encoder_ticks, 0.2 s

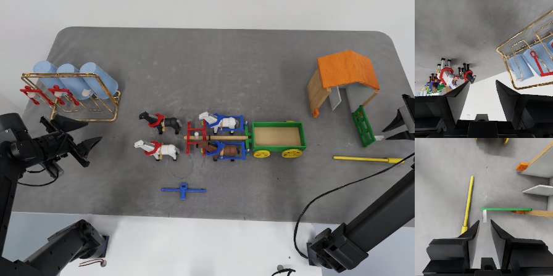R joints -41 134 122 -91 -18 -140, 331 -534 80, 1 37 -93, 99 9 5, 23. L joints 31 65 42 -35 43 -116, 286 324 142, 65 -40 -65, 64 74 19, 56. Camera 3 -16 717, 43 3 -90, 3 -100 -2
1578,3567,3434,1013,1847,456,23,2399,2793,2523,1647,2540,732,56

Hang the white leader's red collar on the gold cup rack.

1578,3567,3434,1013,1847,456,23,2321,2799,2566,1545,2478,801,51
